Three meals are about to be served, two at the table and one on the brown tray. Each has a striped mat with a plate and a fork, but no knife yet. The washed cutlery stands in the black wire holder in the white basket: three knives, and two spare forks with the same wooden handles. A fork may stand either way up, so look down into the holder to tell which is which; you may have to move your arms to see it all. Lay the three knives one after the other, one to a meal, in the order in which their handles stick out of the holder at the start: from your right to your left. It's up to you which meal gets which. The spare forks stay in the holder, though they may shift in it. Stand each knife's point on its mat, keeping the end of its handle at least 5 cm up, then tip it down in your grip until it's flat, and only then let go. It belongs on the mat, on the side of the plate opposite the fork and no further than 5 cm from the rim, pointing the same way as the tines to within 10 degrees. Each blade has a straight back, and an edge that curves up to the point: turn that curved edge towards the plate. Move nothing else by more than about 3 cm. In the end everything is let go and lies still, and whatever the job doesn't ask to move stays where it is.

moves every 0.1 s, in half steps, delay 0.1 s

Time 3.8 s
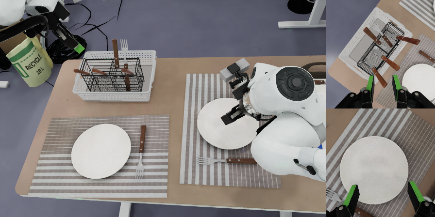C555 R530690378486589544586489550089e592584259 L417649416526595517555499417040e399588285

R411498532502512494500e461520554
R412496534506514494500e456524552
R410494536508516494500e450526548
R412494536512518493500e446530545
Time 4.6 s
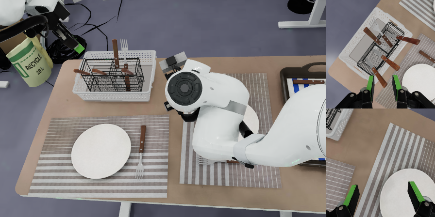C555 R493688390502581558594478527089e572595277 L417649416526595517555499417040e399588285

R413478532528520503500e441542523
R413474528530520505500e441544519
R413470524532518508500e443544513
R417468520533516512500e444544507
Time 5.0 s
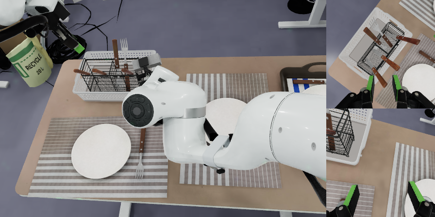C555 R477684395508570571597478511089e562603280 L417649416526595517555499417040e399588285

R423466516531514513500e448542504
R428466509531512515500e452542500
R432466505529512515500e456540500
R438468503527510515500e462536498
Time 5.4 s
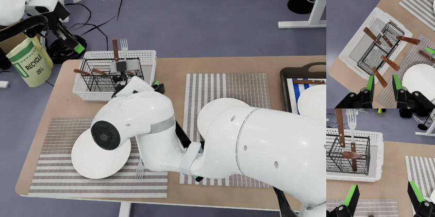C555 R459677397509552585599489496089e551612281 L417649416526595517555499417040e399588285

R446468501523508513500e466534498
R454472498521504513500e474526495
R466476496517504511500e480520495
R476484497512502507500e486516497
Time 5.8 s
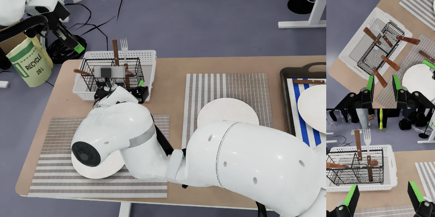C555 R450671396508540591600499491089e546617280 L417649416526595517555499417040e399588285

R484490499508502504500e490512498
R494494500e496506500
R498498502
hold
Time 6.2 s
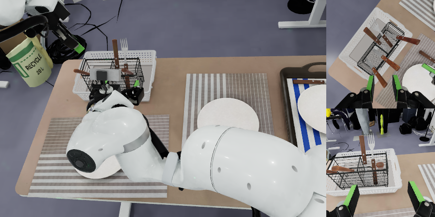C555 R448670396509537592600501490089e544619280 L417649416526595517555499417040e399588285

hold
hold
R498500506500500500460
R498504510500500500460
R497506514500500500460
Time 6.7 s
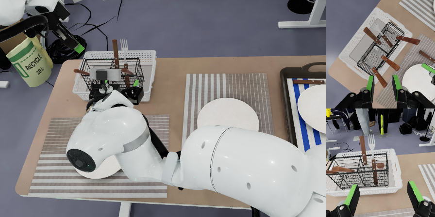C555 R448670397509537592600501490082e544620280 L417649416526595517555499417040e399588285

R495506514500500500464
R497510528500500500473
R502516538500500500483
R502516540500498500493
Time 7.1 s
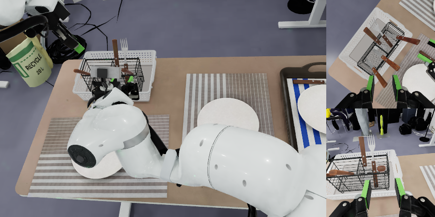C555 R448673402509537593599501489040e543624283 L417649416526595517555499417040e399588285

R499510530
R499504520
R499506518
R499508518
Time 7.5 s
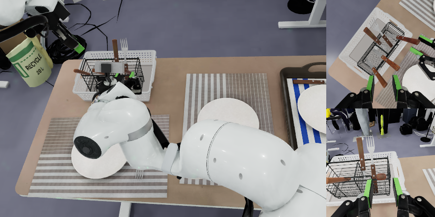C555 R448675407509537593600501490040e542628286 L417649416526595517555499417040e399588285

R499504516
R499504512
R499504512
R500504510
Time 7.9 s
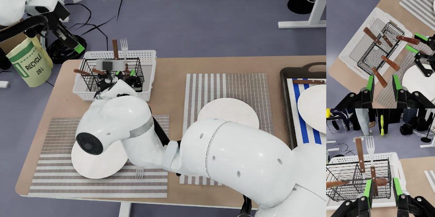C555 R448676410509536593600501490040e542631287 L417649416526595517555499417040e399588285

R500502508500500500460
R498500504500500500460
R498500500498500500462
R498502500498500500473
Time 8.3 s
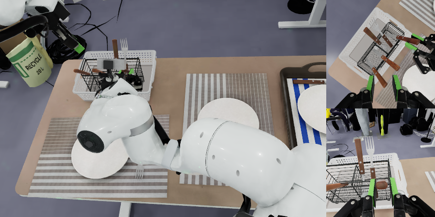C555 R449676411509536593600501490023e542632288 L417649416526595517555499417040e399588285

R500500500500500500482
R500500500500500500485
R500500500500500500485
R497460474500500500485
R495420446
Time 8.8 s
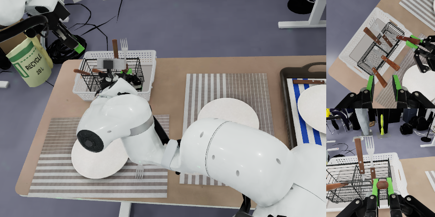C555 R448676411509537593600501490016e542630287 L417649416526595517555499417040e399588285

R496392426
R500402426
R499416438
R499414438
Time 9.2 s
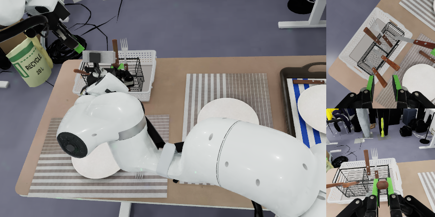C555 R447655398508536593600502490016e545618280 L417649416526595517555499417040e399588285

R499404434
R499404436
R500448464
R502490490
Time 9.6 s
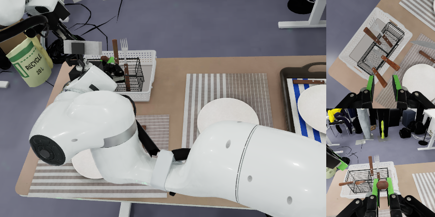C555 R446635384509537593599502490016e548610274 L417649416526595517555499417040e399588285

R502514508
R500504504
R500492498
R500496498
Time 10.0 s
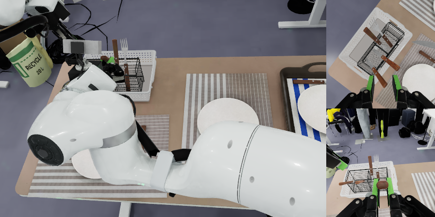C555 R446636385509537593599502490016e548610274 L417649416526595517555499417040e399588285

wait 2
R502500500e500498500
R508500504498500494490e502496500
R518502507498500490490e506494500
R531504513495500488490e512490501
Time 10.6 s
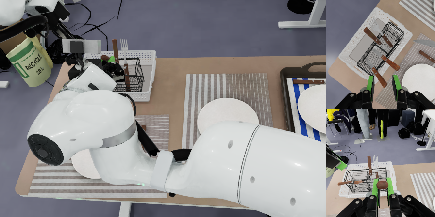C555 R448637386510537592599498490016e549609274 L417649416526595517555499417040e399588285

R541506516493500484490e518484501
R549506520489500480490e522482503
R555506521489498479490e524480501
R563510523487498477490e528476501
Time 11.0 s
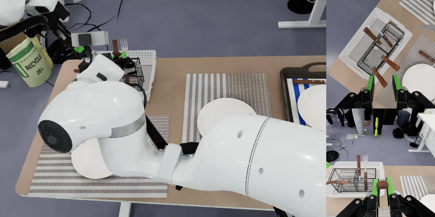C555 R457638391516541590598483491016e552606274 L417649416526595517555499417040e399588285

R575512522485498473490e532474498
R581512524483498471490e532474500
R587514522481496471490e536474498
R595516521479496469490e538472496
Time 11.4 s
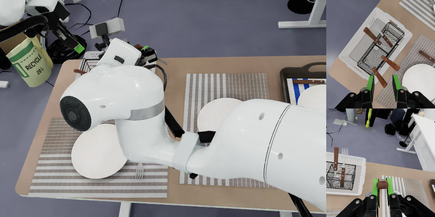C555 R474640396524547585592461496016e558602275 L417649416526595517555499417040e399588285

R603518519477496469490e540472496
R607518517474494467490e542472494
R611522511472494467490e544472492
R616522506471494469490e544472490
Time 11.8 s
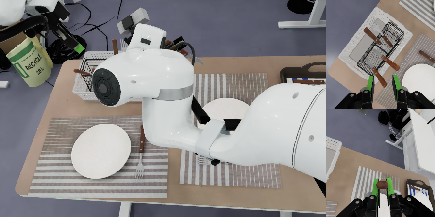C555 R493643400532553578582442506016e565597274 L417649416526595517555499417040e399588285

R618524502467492470490e545472488
R622524498465490472490e545474484
R624526492465490474490e547474482
R623530484463490476490e547474480
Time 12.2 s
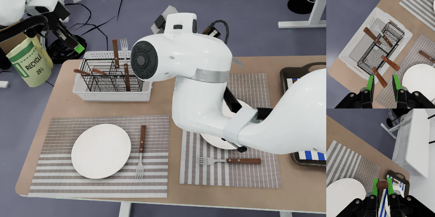C555 R522649401543563564564428529016e575592271 L417649416526595517555499417040e399588285

R619532478461488478490e547476478
R619530472461486480490e545478474
R617530466461486484490e545478470
R612534459461486488490e545480470
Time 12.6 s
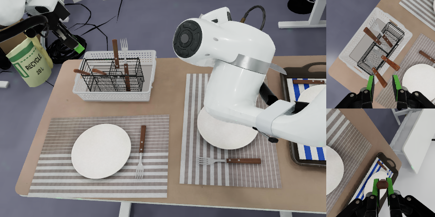C555 R548655396549572549548431554016e584587267 L417649416526595517555499417040e399588285

R606534457459484490490e543484470
R602534453462482492490e541486468
R594532447462482494490e538486466
R587534444464482498490e536488464
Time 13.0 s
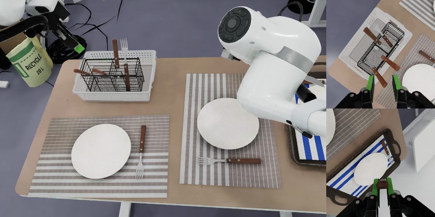C555 R567661388549580535537444575016e592584262 L417649416526595517555499417040e399588285

R581534442464484500490e534490466
R575532442468484502490e532492466
R565532441470482503490e528492465
R557530441470482505490e526494465
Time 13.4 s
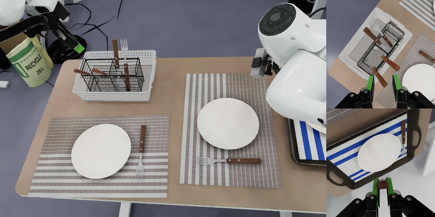C555 R584668376547586520526465590016e598583255 L417649416526595517555499417040e399588285

R553530443472484507490e524496467
R546526448476484507490e521496469
R540526448478484509490e521498469
R532522452482486509490e519498469
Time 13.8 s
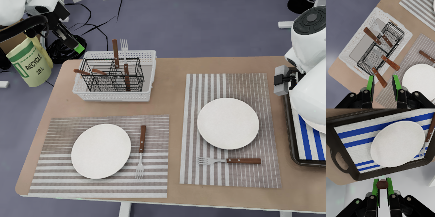C555 R596675364541591507514486598016e603582249 L417649416526595517555499417040e399588285

R526520459484488509490e515500475
R520518465486490509490e511500479
R517516469488492509490e509500482
R513510475492494506490e507500484
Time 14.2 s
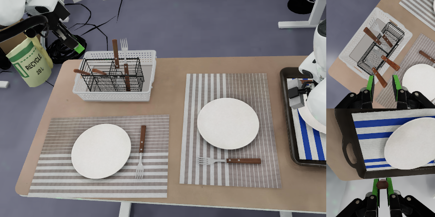C555 R601678357536593500507497600016e606582244 L417649416526595517555499417040e399588285

R507508482494494504490e505500488
R503506488e504500492
R502502496e502500496
hold
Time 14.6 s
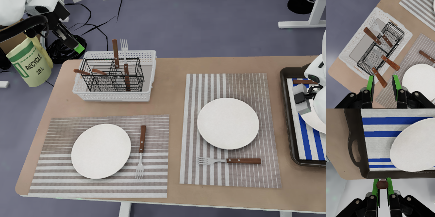C555 R602679354535594498505500600016e606582243 L417649416526595517555499417040e399588285

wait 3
R494528500500506500490
R488556503500510500490
R488564507500510500490
R490548508
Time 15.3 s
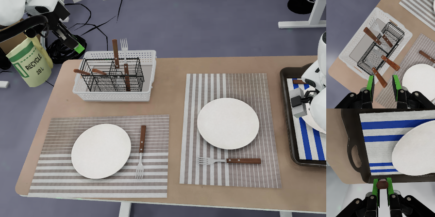C555 R601688355534594496510500600016e605582246 L417649416526595517555499417040e399588285

R492526502
R488524501
R484526503500502498490
R482530503
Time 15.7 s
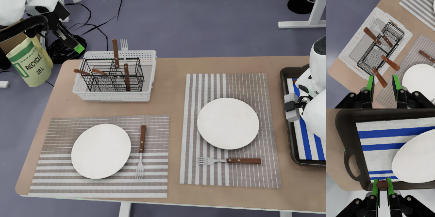C555 R599692355534594496510500599016e603582249 L417649416526595517555499417040e399588285

R482534503500500496490
R482536503
R482540503500500494490
R484540503
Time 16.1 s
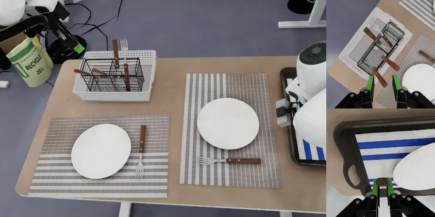C555 R595700355536593496510500599016e601582255 L417649416526595517555499417040e399588285

R486540503500500494490
R488538505
R492526502
R494524502500500498490
